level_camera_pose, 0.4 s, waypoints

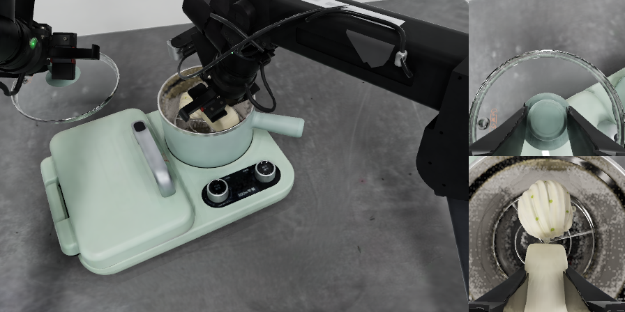R -29 493 470, -25 93 26, 72 0 69, 25. L -250 396 464, 3 78 63, 100 0 -5, 30. Camera 620, 0 79 61, 100 0 0
R493623367475593526572500569025 L437599366503578563600500495030

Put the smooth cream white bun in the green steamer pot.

R493625368474593527572500569000 L437599366504578563600499495000
